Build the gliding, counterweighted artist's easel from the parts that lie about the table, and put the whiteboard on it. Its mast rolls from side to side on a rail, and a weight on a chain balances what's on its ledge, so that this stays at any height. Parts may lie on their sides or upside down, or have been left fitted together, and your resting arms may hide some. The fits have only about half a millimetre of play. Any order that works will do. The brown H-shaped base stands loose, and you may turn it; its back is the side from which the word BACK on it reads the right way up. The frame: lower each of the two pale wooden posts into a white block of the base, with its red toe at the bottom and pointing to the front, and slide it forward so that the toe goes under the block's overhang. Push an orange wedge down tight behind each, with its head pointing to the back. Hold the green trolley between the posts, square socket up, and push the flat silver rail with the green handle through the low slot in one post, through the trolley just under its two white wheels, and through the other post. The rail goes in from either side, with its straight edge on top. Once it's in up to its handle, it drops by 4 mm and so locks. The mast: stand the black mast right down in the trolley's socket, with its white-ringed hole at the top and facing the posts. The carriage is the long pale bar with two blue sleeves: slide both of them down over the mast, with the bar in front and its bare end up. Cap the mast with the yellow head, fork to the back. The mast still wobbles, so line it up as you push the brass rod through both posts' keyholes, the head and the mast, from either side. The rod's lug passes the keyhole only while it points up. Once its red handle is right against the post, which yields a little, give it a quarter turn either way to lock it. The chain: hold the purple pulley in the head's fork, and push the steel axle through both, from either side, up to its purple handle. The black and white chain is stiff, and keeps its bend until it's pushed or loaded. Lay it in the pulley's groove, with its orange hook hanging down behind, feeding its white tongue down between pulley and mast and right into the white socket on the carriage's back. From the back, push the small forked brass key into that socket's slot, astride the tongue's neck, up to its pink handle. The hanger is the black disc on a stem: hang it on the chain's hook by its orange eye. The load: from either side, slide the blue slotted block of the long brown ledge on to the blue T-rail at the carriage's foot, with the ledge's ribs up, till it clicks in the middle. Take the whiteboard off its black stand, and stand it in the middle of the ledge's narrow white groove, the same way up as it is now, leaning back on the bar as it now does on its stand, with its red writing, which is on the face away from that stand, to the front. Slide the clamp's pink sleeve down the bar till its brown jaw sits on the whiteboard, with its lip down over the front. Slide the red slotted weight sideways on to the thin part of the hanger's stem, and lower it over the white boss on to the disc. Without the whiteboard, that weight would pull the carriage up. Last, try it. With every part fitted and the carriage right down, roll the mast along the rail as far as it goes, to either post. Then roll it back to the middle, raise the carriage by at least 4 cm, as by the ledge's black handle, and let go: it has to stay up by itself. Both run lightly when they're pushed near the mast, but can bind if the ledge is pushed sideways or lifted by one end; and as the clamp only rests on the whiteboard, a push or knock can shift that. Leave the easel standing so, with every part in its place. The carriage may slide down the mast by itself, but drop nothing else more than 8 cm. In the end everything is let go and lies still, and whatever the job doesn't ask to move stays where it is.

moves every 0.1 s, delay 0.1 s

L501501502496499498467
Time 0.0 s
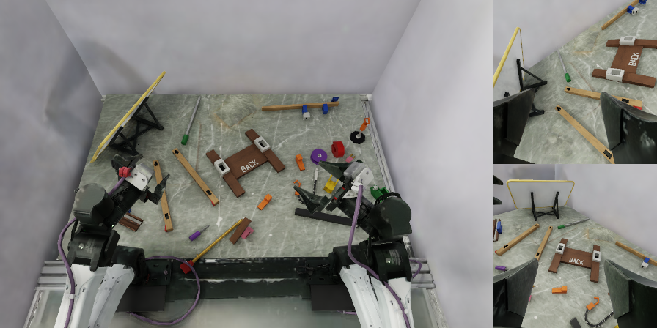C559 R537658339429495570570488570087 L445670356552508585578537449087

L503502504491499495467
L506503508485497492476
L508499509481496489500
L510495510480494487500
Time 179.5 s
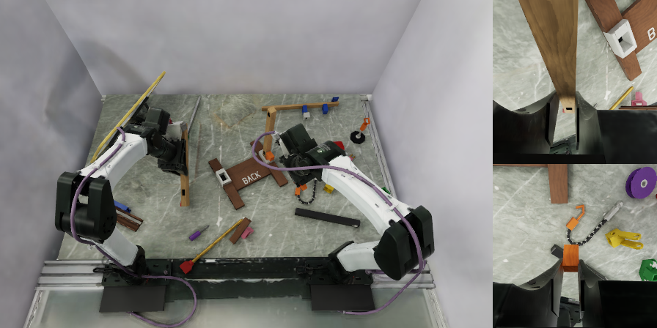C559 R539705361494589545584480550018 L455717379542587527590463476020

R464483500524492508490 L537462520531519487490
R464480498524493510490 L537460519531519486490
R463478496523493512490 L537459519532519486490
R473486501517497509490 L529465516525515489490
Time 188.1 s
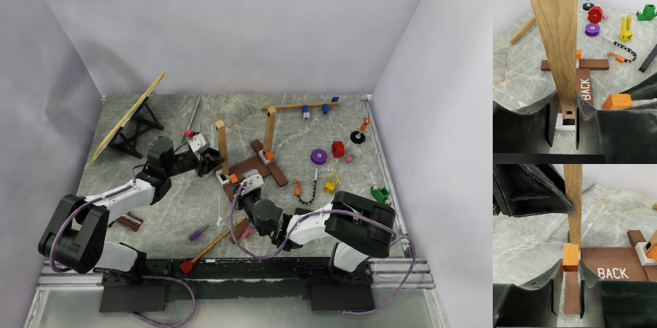C559 R490705361450508586587501550018 L488694377590514541541503409020

L497508499
L497508499
L497508499
L497508499
L497508499
L497509499497499501490
L496510500498498500490
L497510501498498500490
L497509502
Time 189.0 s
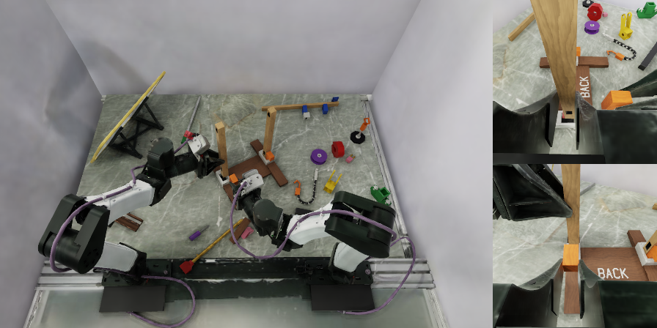C559 R490705361450508586587501550018 L487697376590516540541501409020

L498506503
L499504503501497499490
L499502503
L499500503
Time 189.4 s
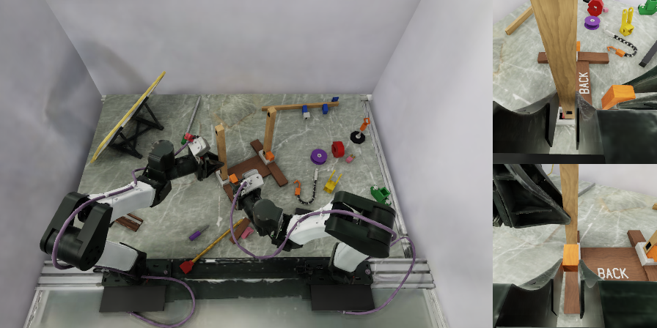C559 R490705361450508586587501550018 L487699376590517541542500409020

L499498504
L499497504
L500498503
L500498503
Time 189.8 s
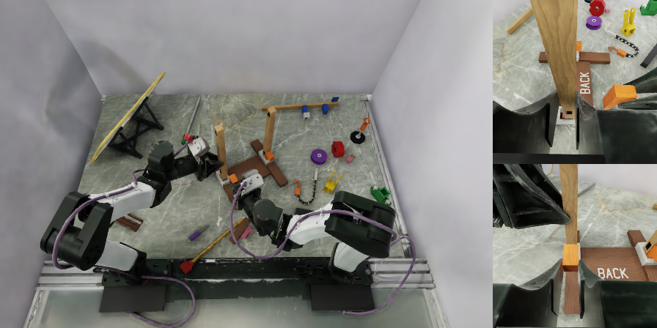C559 R490705361450508586587501550018 L487699377589516542543500410020

L500498503
L499498503
L499498503
L500499503
L500498503
L500498502
L500498503
L500498503
L500498503
L500498503
L500498503
L499499503
L499499502
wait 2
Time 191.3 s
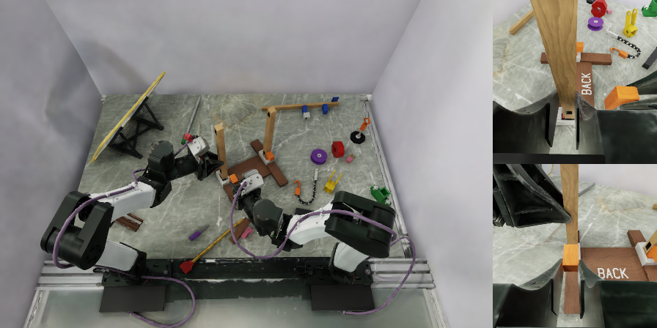C559 R490705361450508586587501550018 L487699377589516543543500410020

hold
L500502500
L500504500
L500506500
L500507499
L500507499
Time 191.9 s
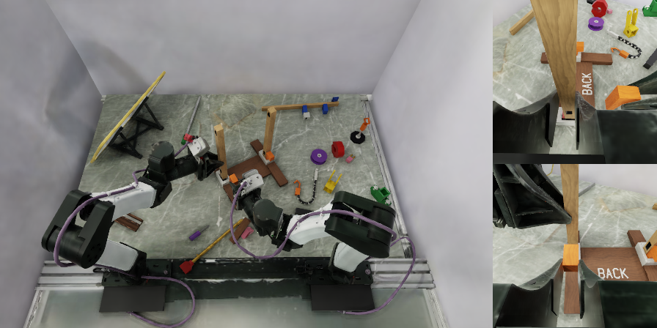C559 R490705361450508586587501550018 L487700377589516543544500410020

L500506499
L500504500
hold
hold
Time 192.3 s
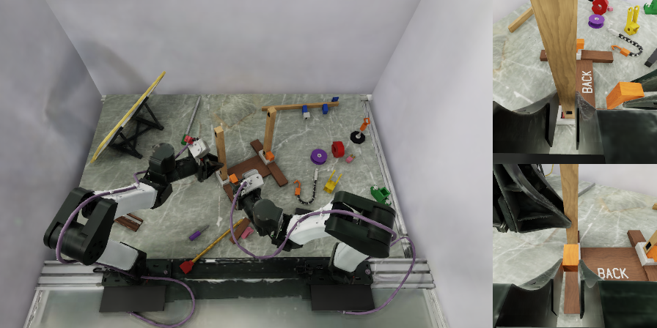C559 R490705361450508586587501550018 L487701377589516543544500410020

hold
hold
L500502500
L500504500
L500506501
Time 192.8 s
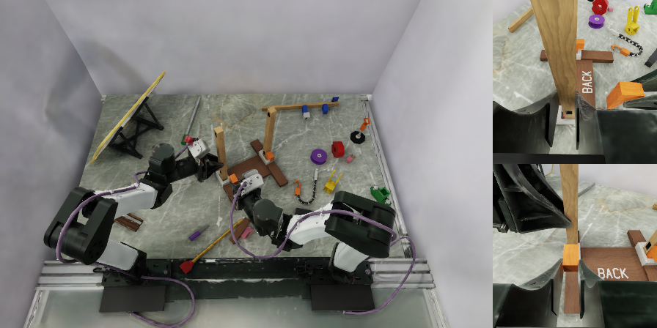C559 R490705361450508586587501550018 L486702377589516543544500410020

L500507501
L500507501
L501506500
L501506500
